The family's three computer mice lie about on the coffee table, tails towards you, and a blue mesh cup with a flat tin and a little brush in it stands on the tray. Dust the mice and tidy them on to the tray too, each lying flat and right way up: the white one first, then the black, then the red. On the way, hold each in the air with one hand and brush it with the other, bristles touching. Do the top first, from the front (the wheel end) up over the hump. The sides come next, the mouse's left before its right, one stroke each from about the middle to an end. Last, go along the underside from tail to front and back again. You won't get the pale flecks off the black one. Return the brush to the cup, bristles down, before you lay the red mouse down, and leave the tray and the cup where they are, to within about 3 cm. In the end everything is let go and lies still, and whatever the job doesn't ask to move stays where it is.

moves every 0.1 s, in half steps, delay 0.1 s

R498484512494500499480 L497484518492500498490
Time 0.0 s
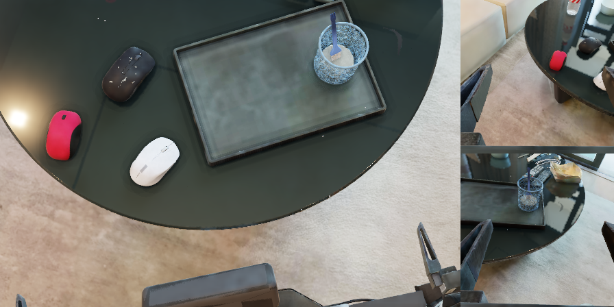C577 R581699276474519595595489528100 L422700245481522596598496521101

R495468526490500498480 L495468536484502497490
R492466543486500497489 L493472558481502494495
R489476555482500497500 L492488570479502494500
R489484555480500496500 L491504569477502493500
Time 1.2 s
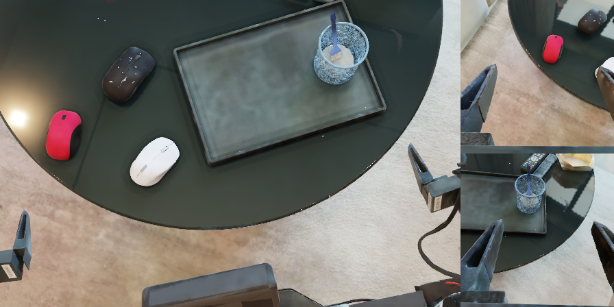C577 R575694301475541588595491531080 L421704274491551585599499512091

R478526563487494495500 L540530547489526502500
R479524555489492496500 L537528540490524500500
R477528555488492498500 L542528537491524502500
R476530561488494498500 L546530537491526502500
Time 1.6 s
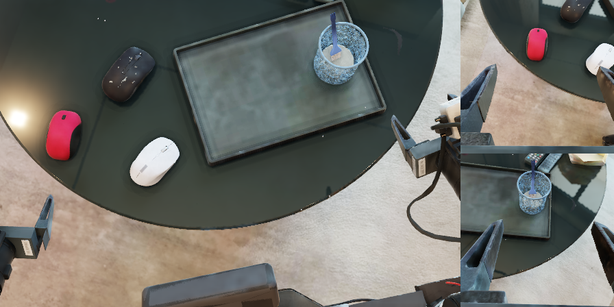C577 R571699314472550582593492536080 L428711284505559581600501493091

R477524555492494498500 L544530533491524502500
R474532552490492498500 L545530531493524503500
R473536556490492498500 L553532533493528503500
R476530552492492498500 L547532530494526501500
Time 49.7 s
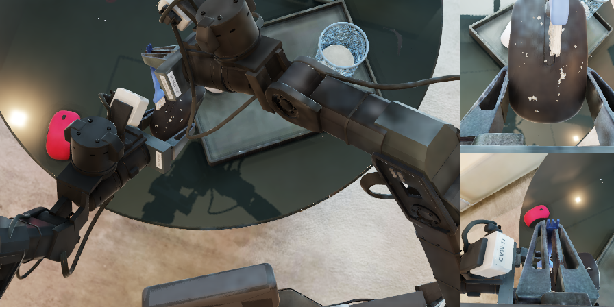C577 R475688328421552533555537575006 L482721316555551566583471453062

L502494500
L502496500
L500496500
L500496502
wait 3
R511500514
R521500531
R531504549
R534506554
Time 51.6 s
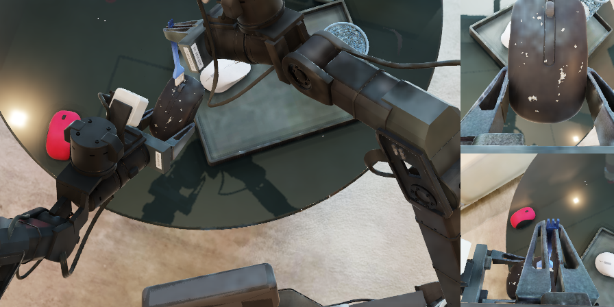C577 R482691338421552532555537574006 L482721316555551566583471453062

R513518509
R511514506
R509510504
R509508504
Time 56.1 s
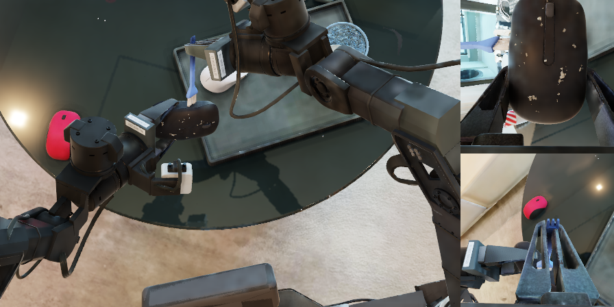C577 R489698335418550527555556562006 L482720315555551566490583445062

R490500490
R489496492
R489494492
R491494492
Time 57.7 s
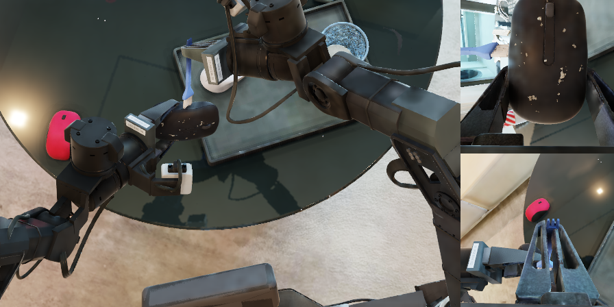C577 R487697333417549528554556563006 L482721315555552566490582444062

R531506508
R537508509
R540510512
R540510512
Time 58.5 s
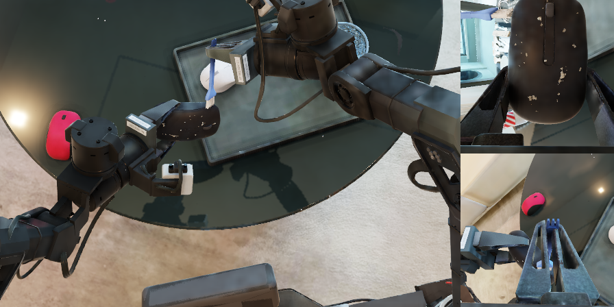C577 R496698334417548527553557563006 L483721315555552566490582444062

R524468533
R508458534506506501495 L500500498475480471490
R494460529509508506495 L499510494448458443490
R488470520509506506495 L499508496441452436490
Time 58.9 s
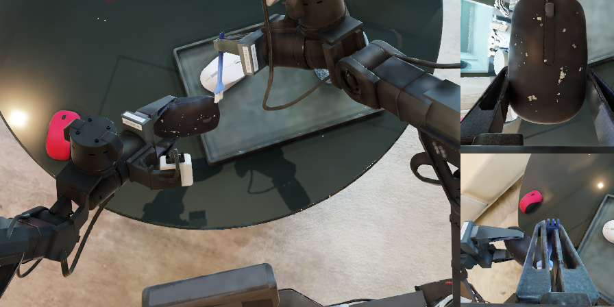C577 R499696336417550526554558561006 L482720316555550567510575435062

R480468519509506506495 L499508494442452434490
R473468521509506506495 L499508496444450434490
R469474522509506506495 L499508494443452436490
R465482522507506505495 L502510492441452436490
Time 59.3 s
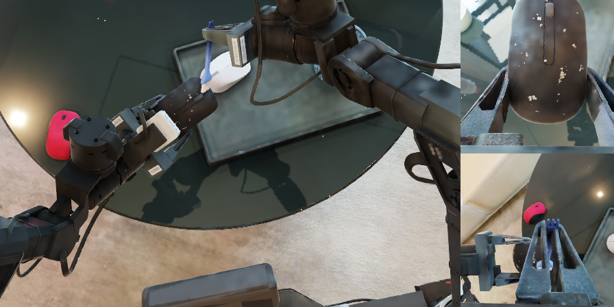C577 R494692338417546530554557562006 L482719317555549567565524428062

R461486523507504505495 L500510492440452433490
R457492520507504505495 L500510492442452434490
R458496518507506505495 L501508494441452436490
R469496512507506505495 L501508494441452436490
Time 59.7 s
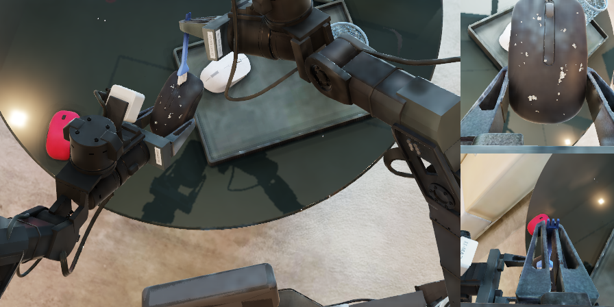C577 R486691341416543532553558562006 L482720317555550567583458463062

R484494509509506506495 L501508494444452434490
R498492508509506506495 L501506494444452434490
R507496505507506505495 L500510492442452434490
R512500500506506503495 L500512492441452436490
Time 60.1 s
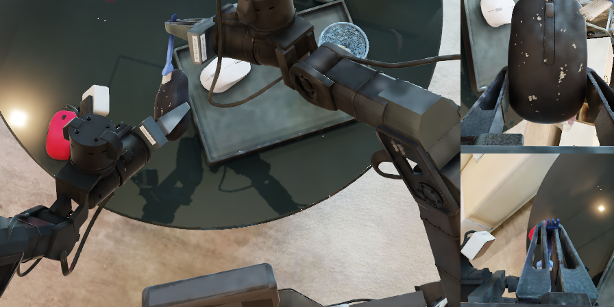C577 R482693341415540535553557562006 L482719317555549568552417517062

R513500494507506505495 L500512492441452436490
R510506492505506505495 L500510492466474465490
R507512493 L500510492491496494490
R505512495 L502510492
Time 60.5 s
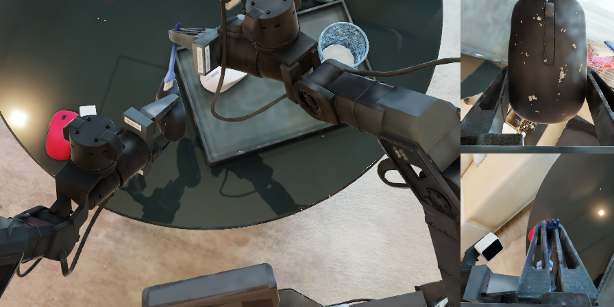C577 R483695338415538537553558562006 L482719317555549568512415552062

R506506499 L502510492
R504506499 L501508494
R504508499 L501508496
R505508497 L501506496
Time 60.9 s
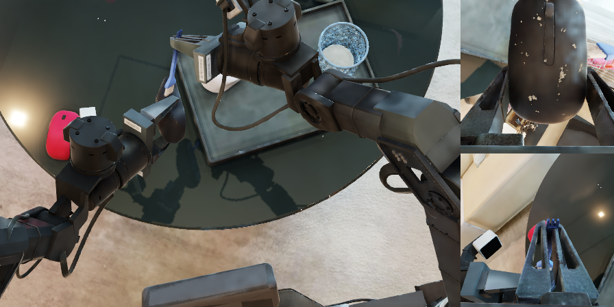C577 R483696337415536538553557563006 L482720316555549567512416552062

R503510496 L500504498
R502506498
R504502501
R504502503
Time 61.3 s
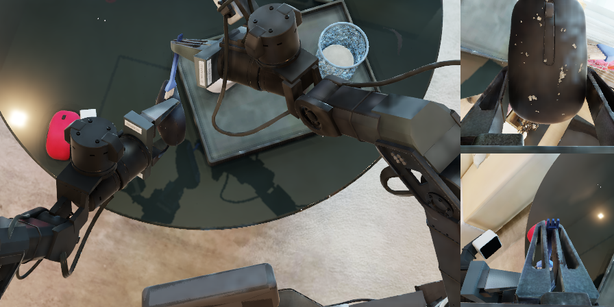C577 R483698336415535539553557563006 L482721316555551566513416553062

R504502503
R504502503
R504502503
hold
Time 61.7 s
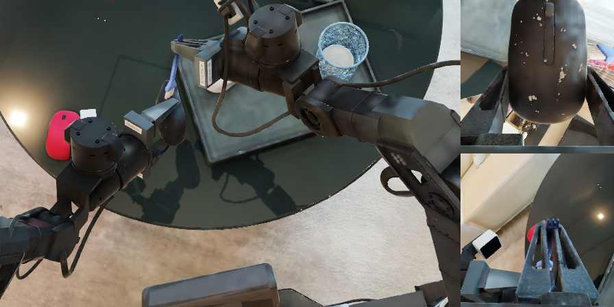C577 R483698336415535539553557563006 L482721316555551566513416553062

R501500506
R502500511
R500506520
R499512528
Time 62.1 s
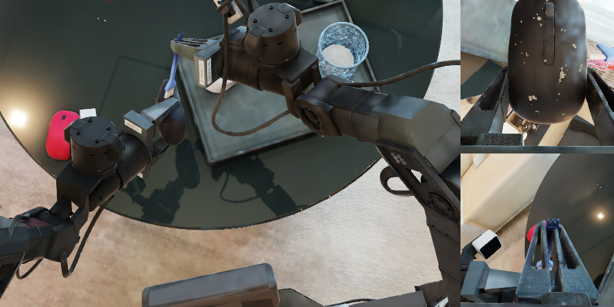C577 R483697336415535539553557563006 L482721316554551567513416553062

R498518532
R499520535
R500520533
R500520533
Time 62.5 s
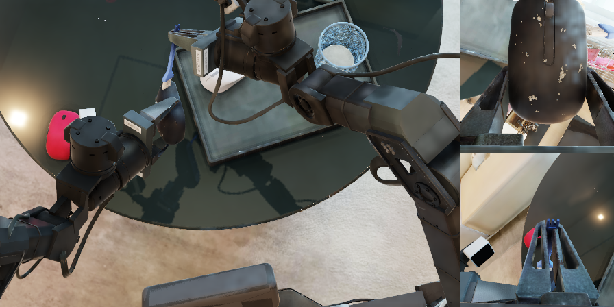C577 R482699341415535539553558563006 L482721316554551567513416553062

R499520526
R498522522
R504496529
R511470539
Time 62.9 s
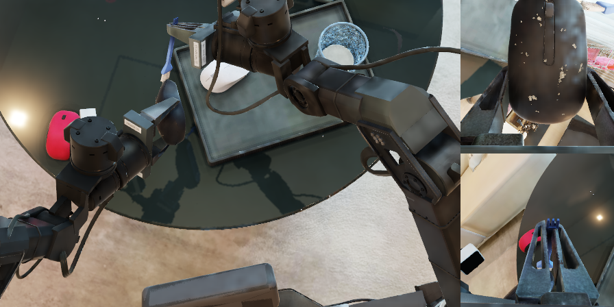C577 R481702345415535540553557562006 L482721316555551567513416553062

R524468521491510504495 L500500500482484478490
R535474499484522511495 L499506496461468458490
R541486479480526510495 L497512493454464452490
R542482474481524513495 L499512494454464452490
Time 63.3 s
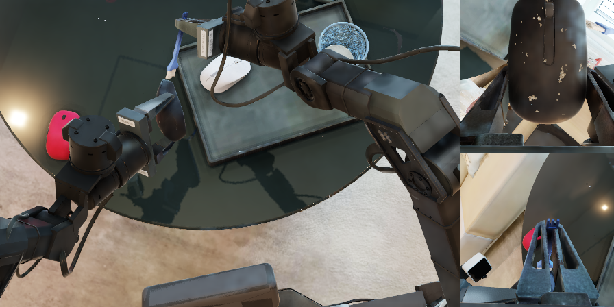C577 R486702346418539542557566550006 L482719317555549568486425565062

R539478467481522513495 L499512494454464452490
R541482465479524512495 L499512496456464453490
R537484465482522511495 L499512496461468458490
R531486467486516509495 L499512494468476467490
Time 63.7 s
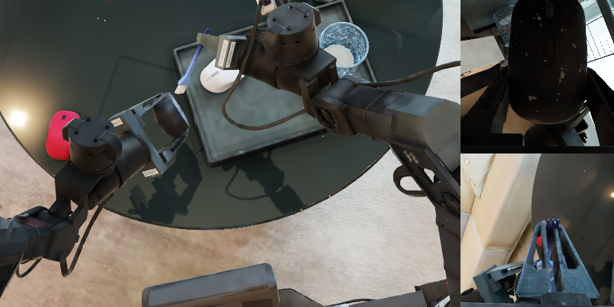C577 R493701339423541549558577528006 L482719317555549568445460573062

R525488474490514508495 L498514491472480474490
R519490485495510505495 L497516493479486484490
R502494490 L499514494489494494490
R493496497 L497514493494500501490
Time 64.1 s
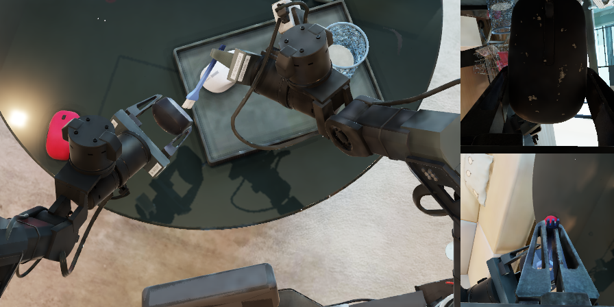C577 R498702334425543551557580516006 L482719317555549568431481569062

R489498496 L500514492
R490498498 L497514493494500501490
R490500498 L499514494
R490502498 L499512496
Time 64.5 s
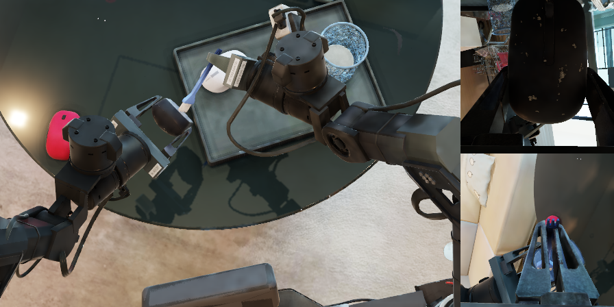C577 R496702333426542552557580517006 L482720316555550567430482570062

R489502496 L501508496
R492498498 L500504498
R494494499
R494492499
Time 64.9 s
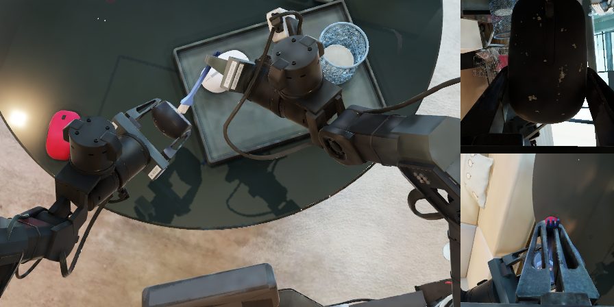C577 R496703332426542553558580517006 L482721316554551567430483570062

R494490499
R494492499
R494490499
R494492499
R494494499
R496494497
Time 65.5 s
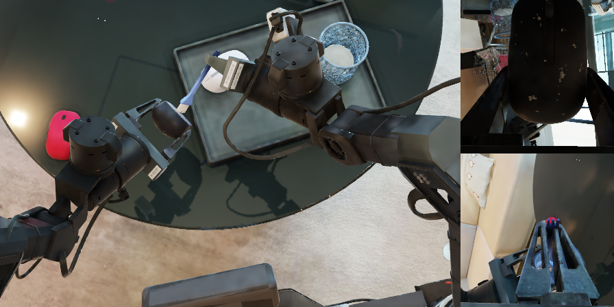C577 R496703333426542553557580517006 L482721316554551567431483570062

R496498497
R496498497
R496498497
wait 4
R500502500
R502504502
R501516506
R502528509
R504540511
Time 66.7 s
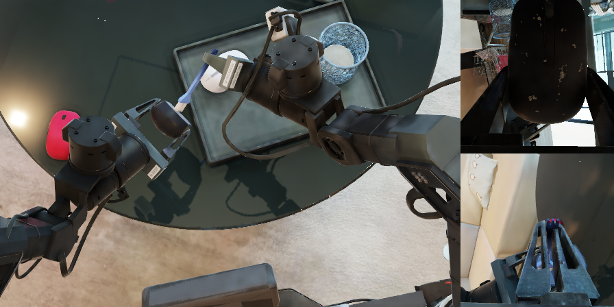C577 R495702333425540553556581518006 L481721316554551567430483570062

R508548512 L504498499
R510554512 L504494501
R512558512497502495495 L504492501
R512558512495502495495 L502492502
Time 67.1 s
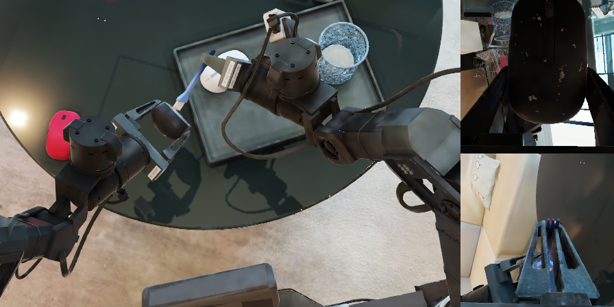C577 R494707335424537553553582520006 L481722315554552566430484570062

R514556513495502493495 L502492502
R514554513497502493495 L502492502
R514552513497502493495 L502492502
R513542509497502493495 L502494502
